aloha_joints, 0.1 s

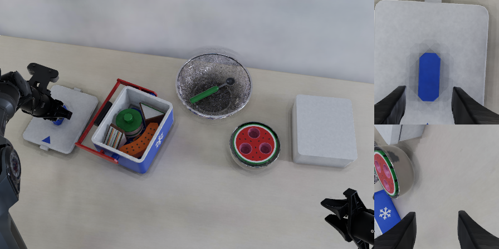R joints -26 88 -33 64 57 -33, 277 -291 112, 46 57 -68, -56 -41 -72, 40. L joints 25 119 -87 -15 48 42, 441 435 80, 29 -5 -96, -18 -98 0, 45. Camera 8 -3 963, 45 7 -89, 16 -99 0
[0.429, 2.075, -1.514, -0.259, 0.833, 0.738, 0.45, -0.447, 1.544, -0.580, 1.123, 0.988, -0.568, 0.40]

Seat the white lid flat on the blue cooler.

[0.422, 2.122, -1.525, -0.277, 0.792, 0.760, 0.46, -0.447, 1.544, -0.580, 1.123, 0.988, -0.568, 0.40]
